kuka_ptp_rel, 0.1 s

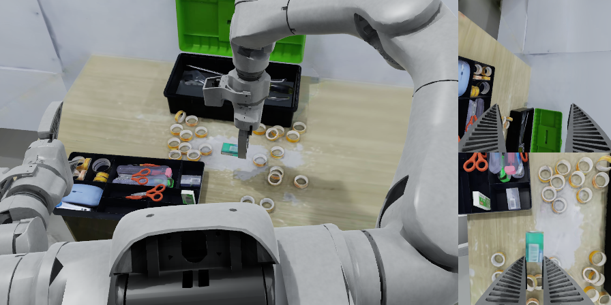R joints 23 -21 -123 -85 67 -57 39, 530 -102 100, 0 2 -100, 97 -24 0, 27. L joints 126 -12 -10 -167 -96 12 56, 440 266 277, 93 3 -36, 36 2 93, 119. Camera -169 -13 903, 65 -5 -76, -8 -100 0

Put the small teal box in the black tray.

R: PTP_REL {A1 -0.87, A2 2.70, A3 1.56, A4 1.35, A5 1.16, A6 -1.31, A7 -1.08}
R: GRIP(23.6)
